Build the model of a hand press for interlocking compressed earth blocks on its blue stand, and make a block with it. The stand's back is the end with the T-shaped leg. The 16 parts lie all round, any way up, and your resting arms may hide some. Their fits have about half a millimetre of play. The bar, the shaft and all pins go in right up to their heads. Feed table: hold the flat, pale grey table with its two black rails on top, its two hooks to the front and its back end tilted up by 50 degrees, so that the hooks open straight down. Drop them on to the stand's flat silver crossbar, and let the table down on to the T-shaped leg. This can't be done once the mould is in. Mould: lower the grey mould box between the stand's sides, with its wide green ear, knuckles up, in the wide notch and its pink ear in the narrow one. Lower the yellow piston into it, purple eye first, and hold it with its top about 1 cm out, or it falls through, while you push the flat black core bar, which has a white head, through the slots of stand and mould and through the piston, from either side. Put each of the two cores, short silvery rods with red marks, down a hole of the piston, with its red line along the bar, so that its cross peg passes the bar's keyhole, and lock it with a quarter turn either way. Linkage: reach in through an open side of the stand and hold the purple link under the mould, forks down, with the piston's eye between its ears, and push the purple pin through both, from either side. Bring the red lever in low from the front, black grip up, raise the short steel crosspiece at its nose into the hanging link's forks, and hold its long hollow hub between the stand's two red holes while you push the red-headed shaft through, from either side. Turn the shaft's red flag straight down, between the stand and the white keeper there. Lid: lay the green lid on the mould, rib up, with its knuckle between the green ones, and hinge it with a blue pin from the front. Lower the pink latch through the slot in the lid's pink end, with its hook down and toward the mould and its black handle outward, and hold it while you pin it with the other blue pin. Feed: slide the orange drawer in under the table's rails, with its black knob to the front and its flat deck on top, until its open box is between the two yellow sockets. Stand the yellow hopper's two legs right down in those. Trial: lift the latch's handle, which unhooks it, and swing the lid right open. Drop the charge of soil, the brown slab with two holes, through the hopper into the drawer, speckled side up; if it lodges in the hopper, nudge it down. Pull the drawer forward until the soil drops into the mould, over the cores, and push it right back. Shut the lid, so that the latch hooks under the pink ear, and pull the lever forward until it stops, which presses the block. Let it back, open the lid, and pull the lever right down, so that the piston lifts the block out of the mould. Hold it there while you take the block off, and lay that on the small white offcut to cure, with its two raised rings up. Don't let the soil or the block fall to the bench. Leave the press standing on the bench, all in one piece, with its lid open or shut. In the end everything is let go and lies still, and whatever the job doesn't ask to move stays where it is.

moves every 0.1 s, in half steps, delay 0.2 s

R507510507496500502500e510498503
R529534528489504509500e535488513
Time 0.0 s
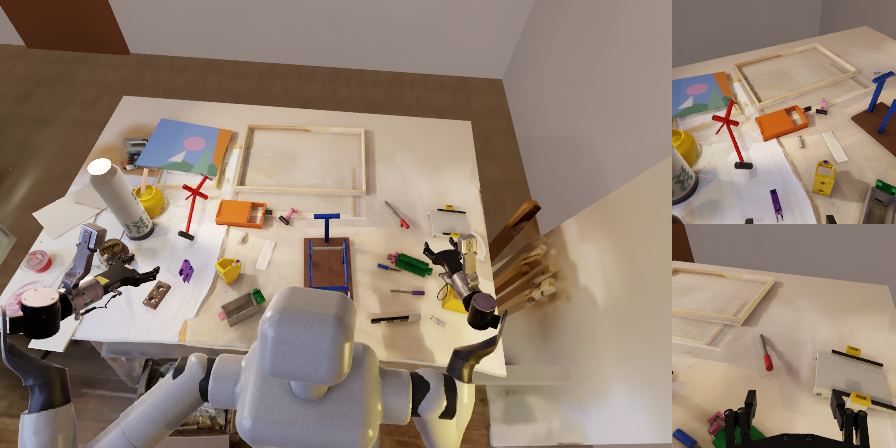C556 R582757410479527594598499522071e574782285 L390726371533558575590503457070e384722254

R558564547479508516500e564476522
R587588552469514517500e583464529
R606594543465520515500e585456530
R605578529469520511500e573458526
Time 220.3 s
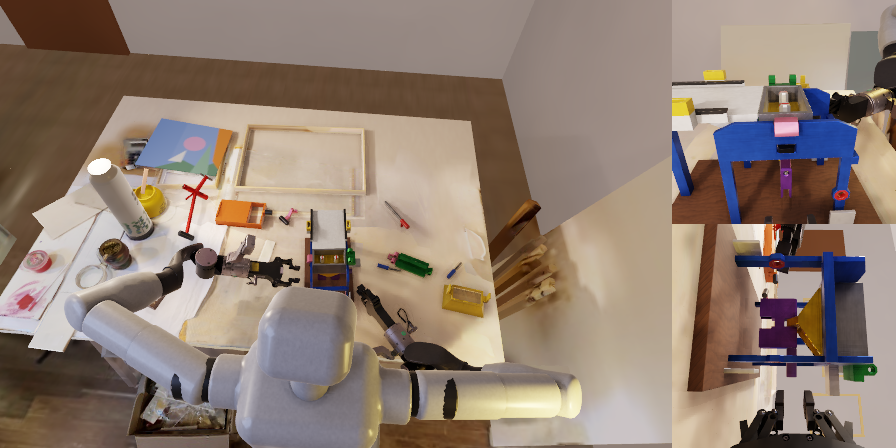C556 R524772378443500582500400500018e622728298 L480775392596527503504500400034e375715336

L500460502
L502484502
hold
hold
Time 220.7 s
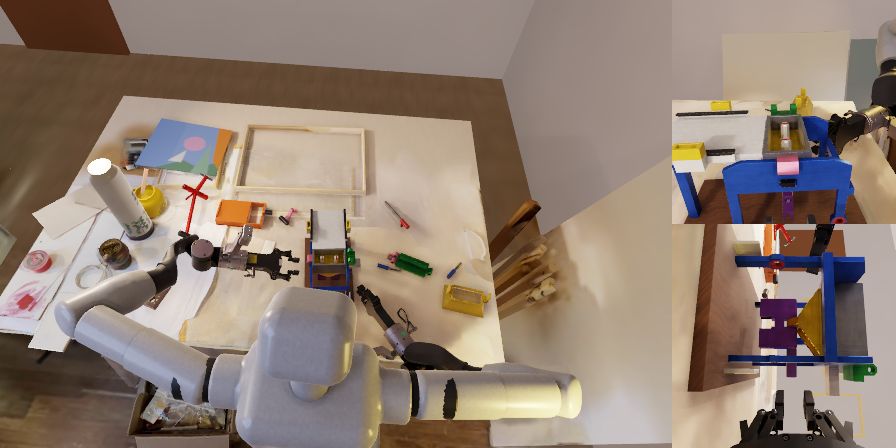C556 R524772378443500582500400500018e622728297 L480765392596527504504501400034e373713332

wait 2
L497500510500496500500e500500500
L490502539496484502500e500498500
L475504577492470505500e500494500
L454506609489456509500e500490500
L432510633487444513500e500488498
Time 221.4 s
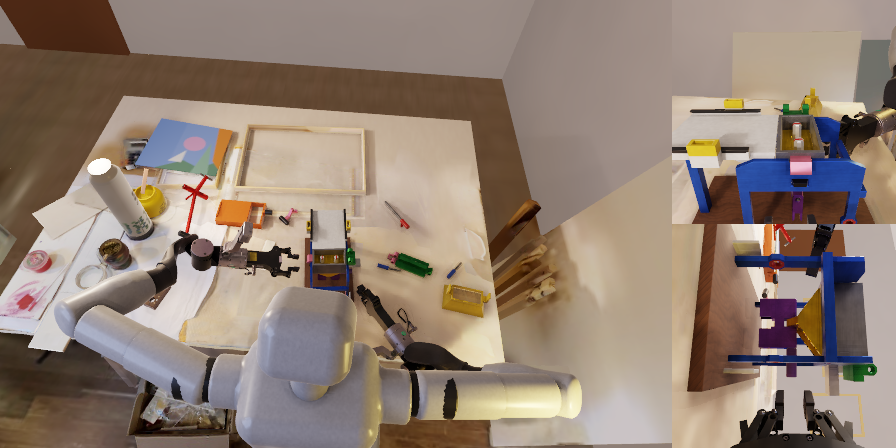C556 R524772378443500582500400500018e622728297 L479765398595528511511499401034e373713332

L407512645485436515500e500486498
L379516646484432518500e500486498
L354520634480428520500e500484496
L334520616478428522500e500484496
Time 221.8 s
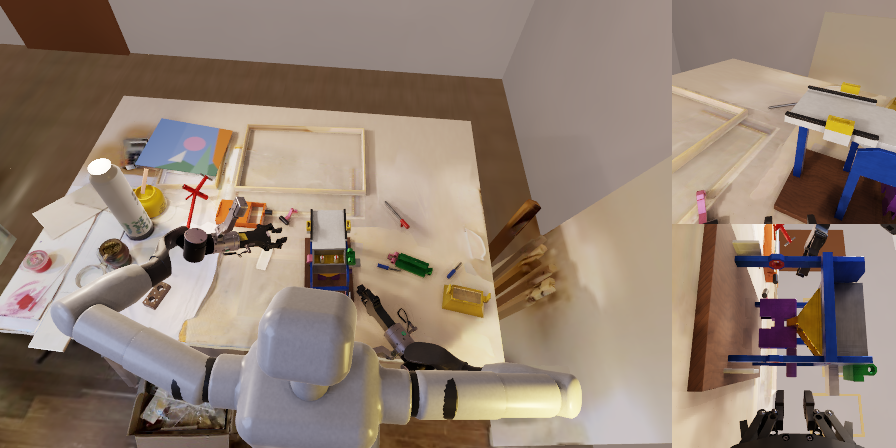C556 R524772378443500582500400500018e622728297 L463767424581539544551491414034e373710332

L323518590476430524500e499484494
L319516563476434524500e499484494
L324512534476440522500e499484494
L336508511476446522500e499486494
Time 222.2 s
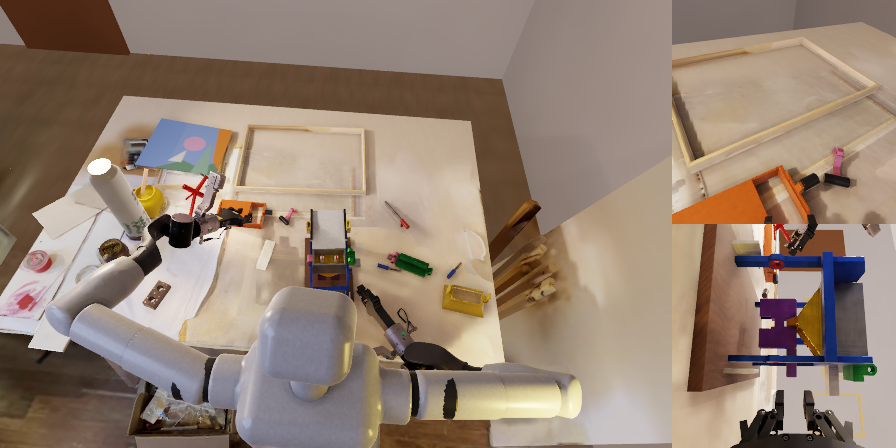C556 R524772378443500582500400500018e622728297 L430772446543560568588491452034e373707331

L355502493476454520500e499486494
L380498481478462518500e499488494
L402494479483470516500e500490496
L432494482487480511500e500494496
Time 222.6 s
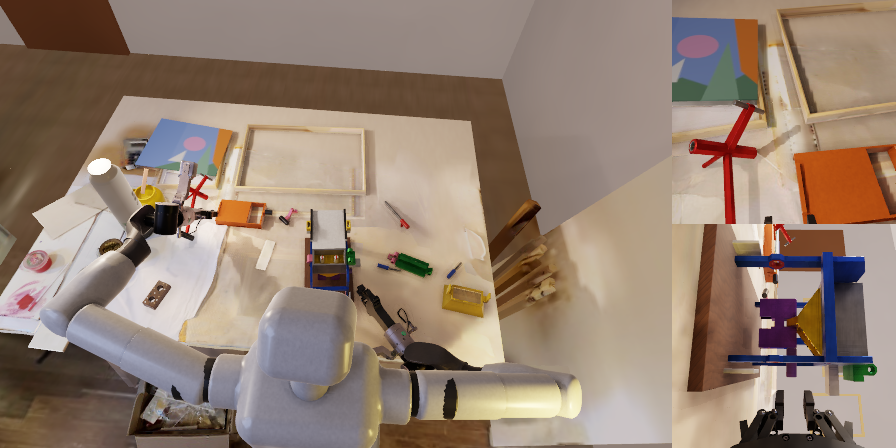C556 R524772378443500582500400500018e622728297 L399775446508576564599500488034e373704330

L459496488492488505500e500496498
L482498498e500498498
L492500499
L494502499
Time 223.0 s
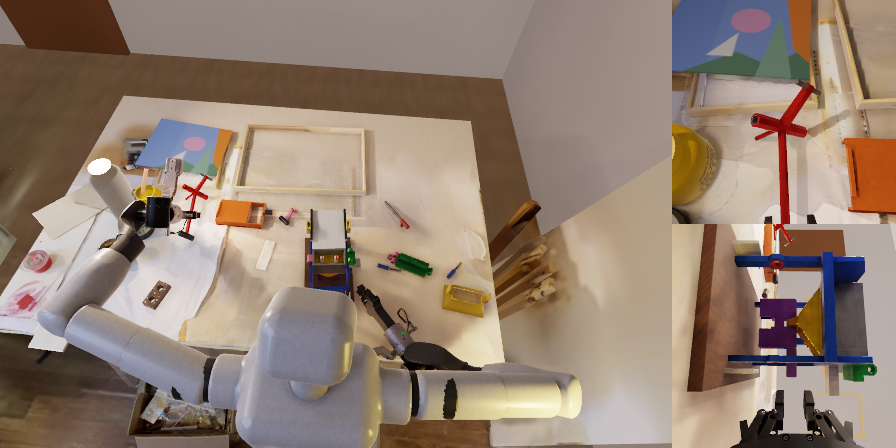C556 R524772378443500582500400500018e622728297 L387774443495581558600506500034e373703330

L496502500
hold
hold
hold
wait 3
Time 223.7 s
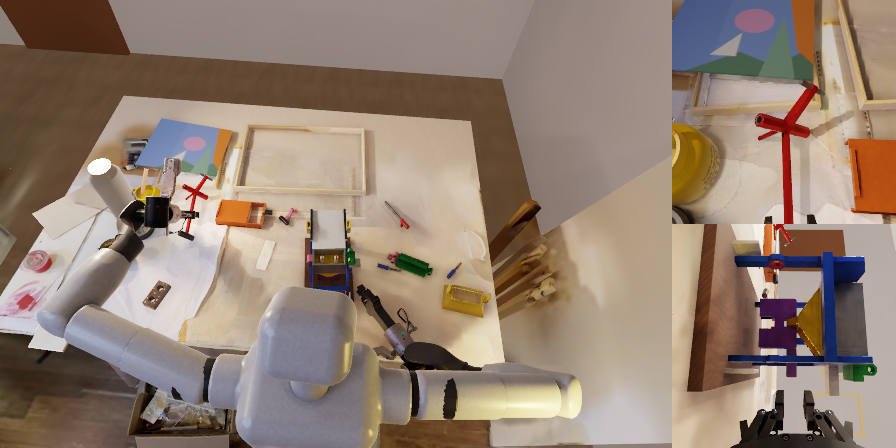C556 R524772378443500582500400500018e622728297 L387774443495581558600506501034e373703329

hold
L500506504
L499512508
L499520512
L497524514
L497524516498502500500
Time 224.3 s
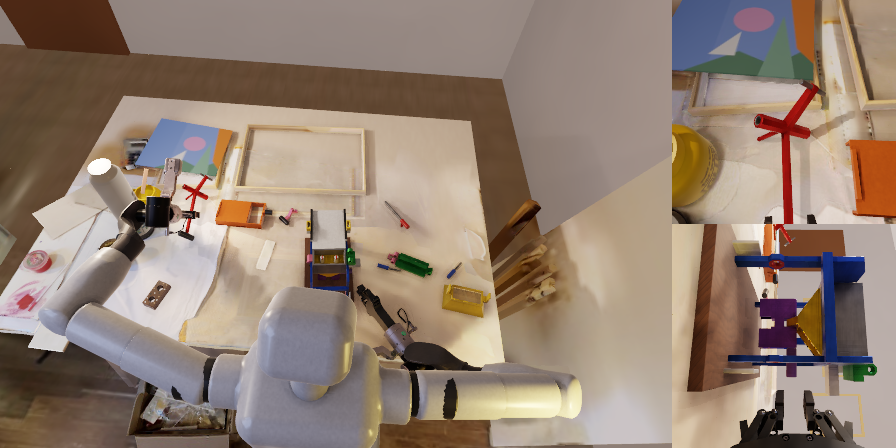C556 R524772378443500582500400500018e622728297 L387775444495581558600506501034e373703331

L497524516
L498524518e508514519
L497524514e508516517
L499522514
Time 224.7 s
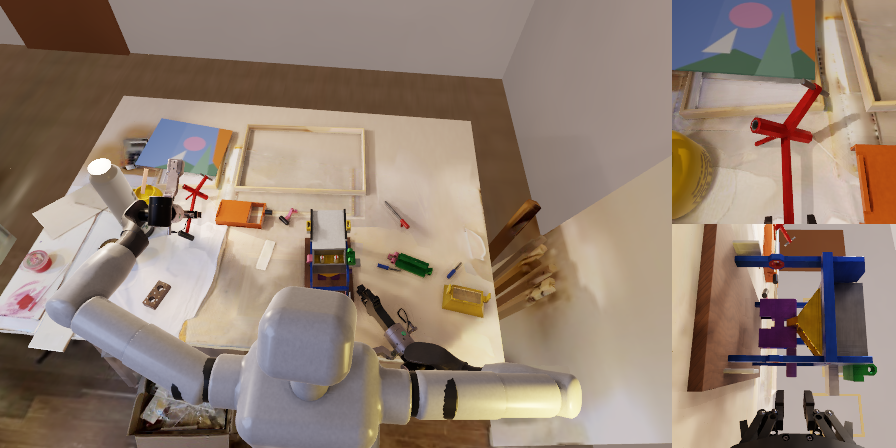C556 R524772378443500582500400500018e622728297 L386780448495581558600506500034e375703335

L499520516
L499514512500500500487
L499510506500500500487
L500504504500498500491
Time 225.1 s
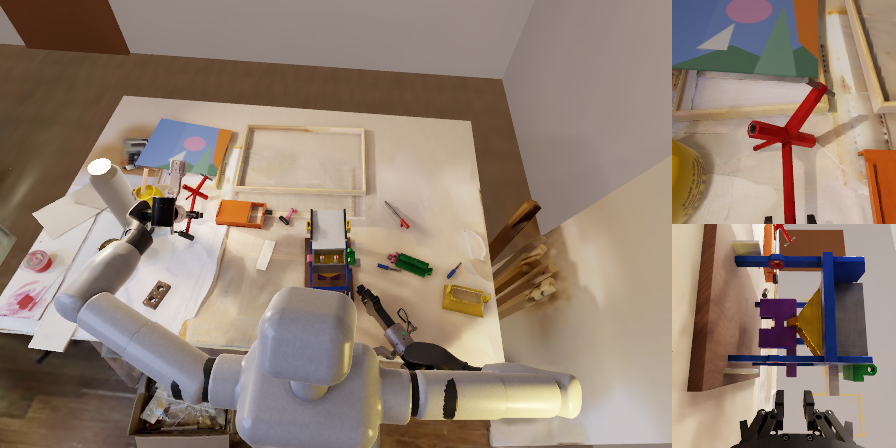C556 R524772378443500582500400500018e622728297 L386784450495582558600506500032e377705338

hold
L500500502500500500479
L498498502500500500479
L500498500500500500488
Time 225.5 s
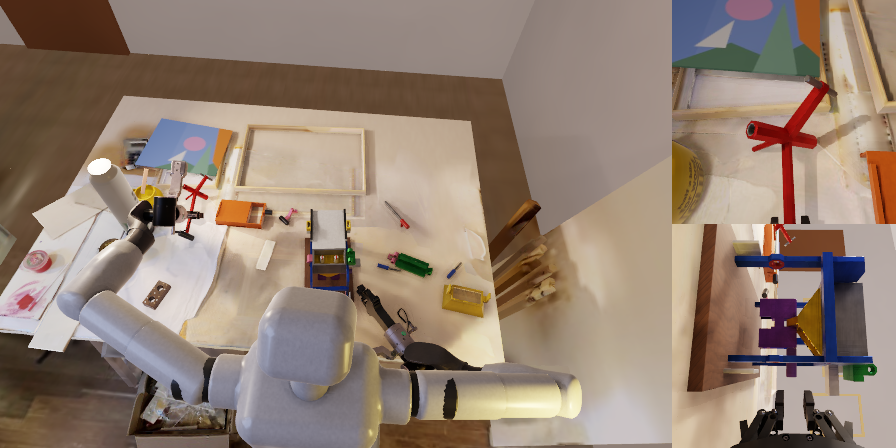C556 R524772378443500582500400500018e622728297 L386785451495582557600506500017e377705339

L500498500500500500490
L500498500500500500490
L500498500500500500490
L500496500
L500492500
L500480500
L500470502
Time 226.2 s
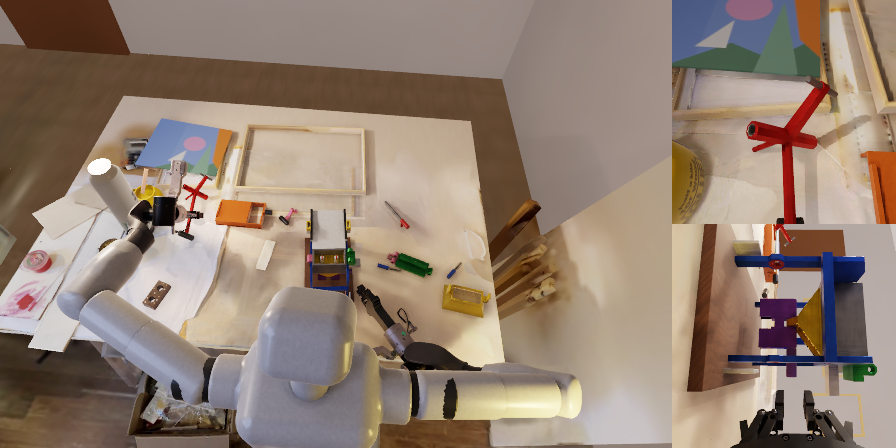C556 R524772378443500582500400500018e622728297 L386785451495582557600506500011e377705339

L502448504
L502434504
L503426506
L503428506
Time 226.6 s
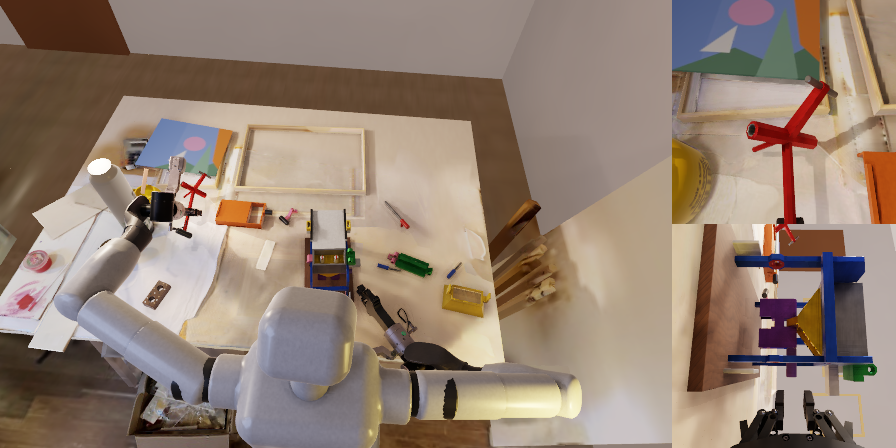C556 R524772378443500582500400500018e622728297 L386779450495583556600506500011e377704338

L502446504
L502460504
L500480502
L500488504
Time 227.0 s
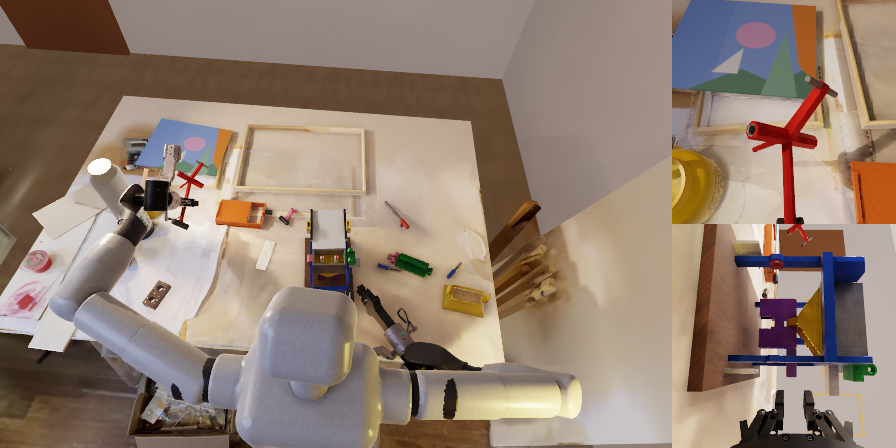C556 R524772378443500582500400500018e622728297 L386768451495582557600506500011e377701337

L500494502
L500494502
L500494502
L500494502
L500494502
L500496502
hold
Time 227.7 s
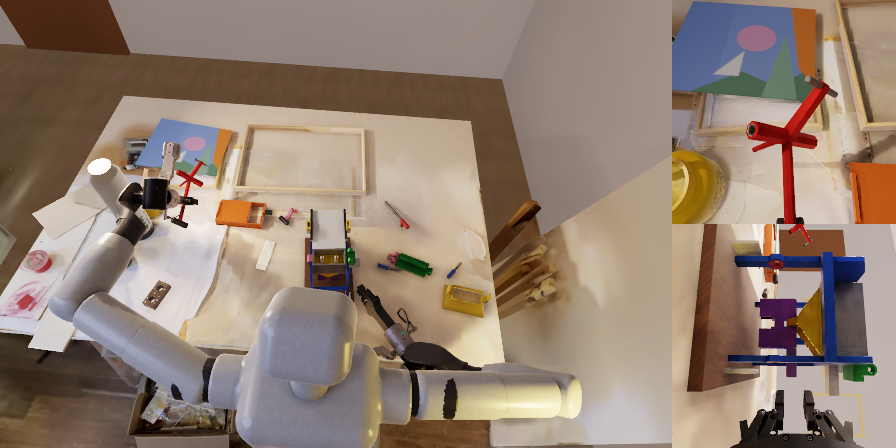C556 R524772378443500582500400500018e622728297 L386767451495582557600506500011e376701336

hold
hold
R504500504496502502516
R509500509495504507516
R516500523487508511511
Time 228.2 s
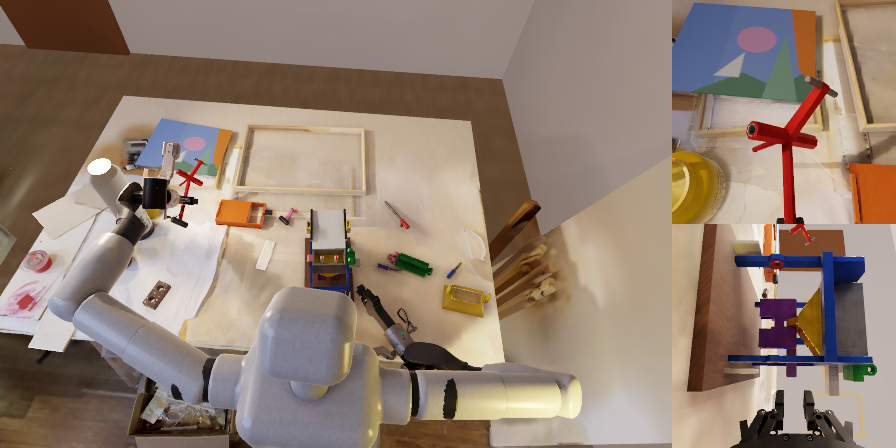C556 R524772379443500582500400500020e622728297 L386766451495582557600506500011e376701336

R523500534481510516500
R528494542480512518500
R530494543478514518500
R530492545478514518500
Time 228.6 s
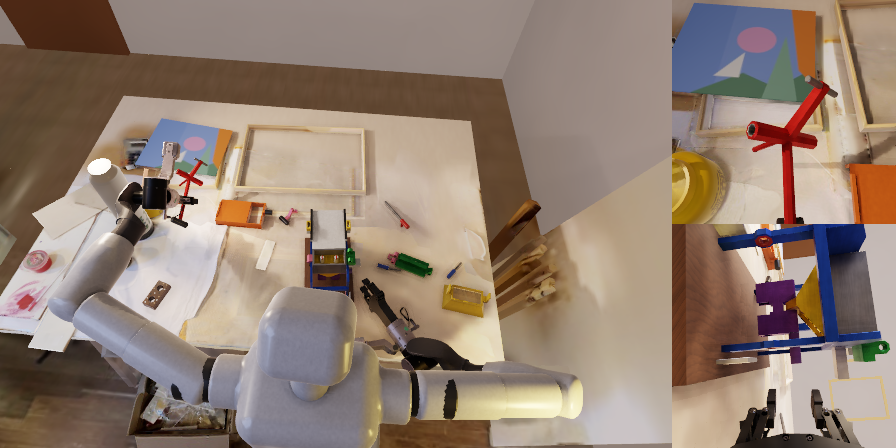C556 R528773383448505585510401512033e622727297 L386766451495582557600506500011e376701336

R530492545478514520500
R532492547478514520500
R532492545476514520500
R532490547478514520500
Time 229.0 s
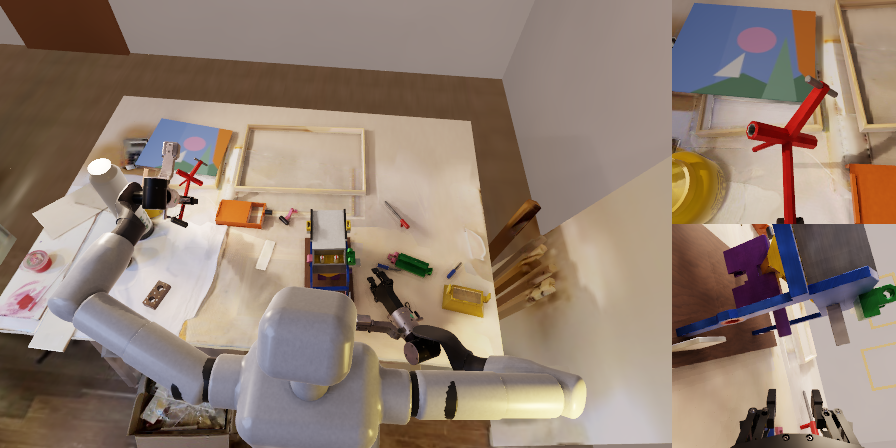C556 R535774392456514589527408528033e622725297 L386766451495582557600506500011e376701336

R532490547478514520500
R533492549478514518500
R533490549478514518500
R535490549478514520500
